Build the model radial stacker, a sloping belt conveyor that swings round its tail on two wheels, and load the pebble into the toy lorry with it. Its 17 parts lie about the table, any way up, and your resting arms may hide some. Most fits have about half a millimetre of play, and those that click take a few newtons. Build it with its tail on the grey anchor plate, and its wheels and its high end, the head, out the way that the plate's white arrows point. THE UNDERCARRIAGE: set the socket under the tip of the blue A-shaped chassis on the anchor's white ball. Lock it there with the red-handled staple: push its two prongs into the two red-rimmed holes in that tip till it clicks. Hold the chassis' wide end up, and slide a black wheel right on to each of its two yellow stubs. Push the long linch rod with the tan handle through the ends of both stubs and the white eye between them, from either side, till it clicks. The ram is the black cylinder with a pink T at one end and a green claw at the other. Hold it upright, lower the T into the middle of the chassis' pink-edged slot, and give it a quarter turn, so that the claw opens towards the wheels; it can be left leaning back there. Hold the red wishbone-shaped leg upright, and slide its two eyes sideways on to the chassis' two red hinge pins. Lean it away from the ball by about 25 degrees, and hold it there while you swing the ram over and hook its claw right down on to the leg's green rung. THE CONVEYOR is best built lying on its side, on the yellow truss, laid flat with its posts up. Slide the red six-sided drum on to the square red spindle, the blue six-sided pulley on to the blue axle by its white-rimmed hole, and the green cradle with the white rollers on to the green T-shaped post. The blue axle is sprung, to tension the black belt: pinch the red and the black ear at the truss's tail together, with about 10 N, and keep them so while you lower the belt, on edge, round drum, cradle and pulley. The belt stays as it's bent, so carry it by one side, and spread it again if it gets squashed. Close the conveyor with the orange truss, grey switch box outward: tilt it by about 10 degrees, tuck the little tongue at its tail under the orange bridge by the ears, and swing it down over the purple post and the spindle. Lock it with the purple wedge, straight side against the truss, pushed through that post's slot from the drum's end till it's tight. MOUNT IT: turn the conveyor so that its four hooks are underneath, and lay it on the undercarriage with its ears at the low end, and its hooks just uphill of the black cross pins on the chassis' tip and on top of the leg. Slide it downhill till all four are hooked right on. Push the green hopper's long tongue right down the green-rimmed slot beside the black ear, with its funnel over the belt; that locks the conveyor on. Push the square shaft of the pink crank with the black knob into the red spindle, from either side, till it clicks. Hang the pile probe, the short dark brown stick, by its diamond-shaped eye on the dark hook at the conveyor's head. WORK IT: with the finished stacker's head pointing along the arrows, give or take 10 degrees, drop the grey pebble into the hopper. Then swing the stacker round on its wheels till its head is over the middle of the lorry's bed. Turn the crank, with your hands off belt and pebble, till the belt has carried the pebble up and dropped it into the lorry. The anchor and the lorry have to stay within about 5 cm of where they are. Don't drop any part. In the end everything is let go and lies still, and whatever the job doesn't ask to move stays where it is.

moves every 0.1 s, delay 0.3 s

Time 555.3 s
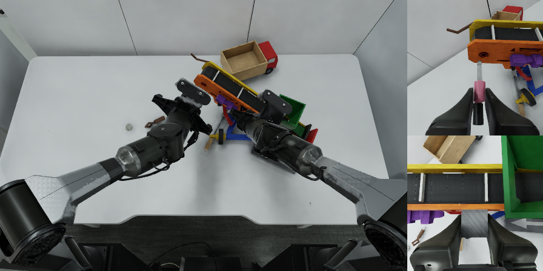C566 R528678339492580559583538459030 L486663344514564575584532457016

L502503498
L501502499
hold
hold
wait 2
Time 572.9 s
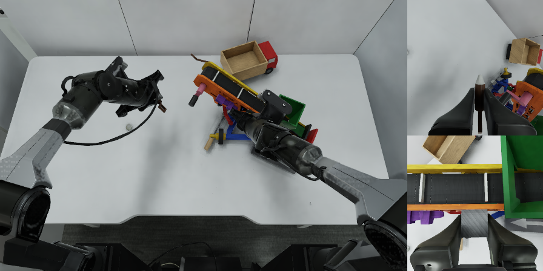C566 R528678339492580559583538459030 L466665349538583541573446542012

L498494502
L499494502
L499496502
L500497501
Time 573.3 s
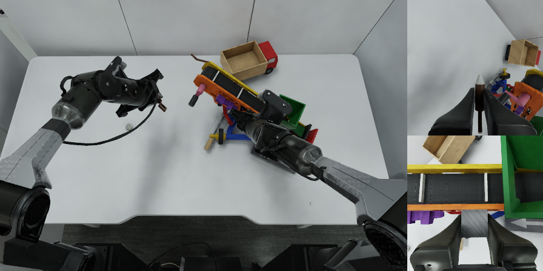C566 R528678339492580559583538459030 L466664349538583541572445543012

L500498501
L500498501
hold
hold
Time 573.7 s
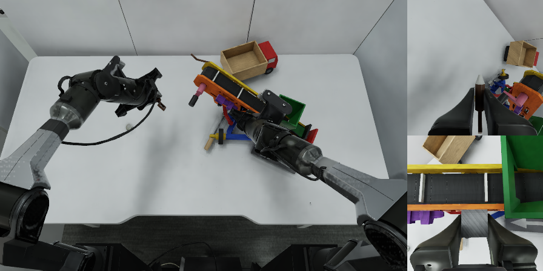C566 R528678339492580559583538459030 L466664349539582542571444543013

L501494502499494495490
L502489504498487490490
L503485505497482486490
L502484506496481485490
L502486506496481485490
L503487507495481484490
L503487508495481484490
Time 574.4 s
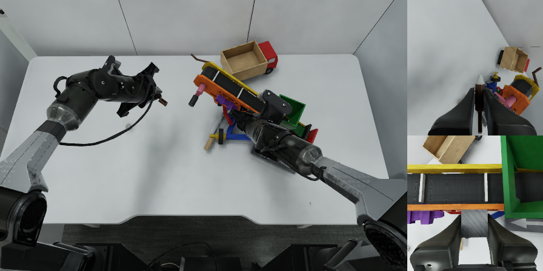C566 R528678339492580559583538459030 L467660350541579546559439553013

L503487508494481484490
L504487509494482484490
L504486510495482483490
L504487512495482483490
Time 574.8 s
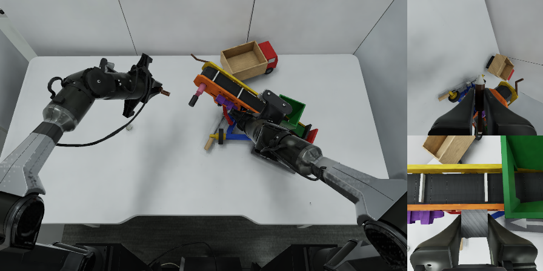C566 R528678339492580559583538459030 L468656352544575550536435567013

L505489513494482483490
L505490514493483483490
L506493514492483483490
L507498515491484483490
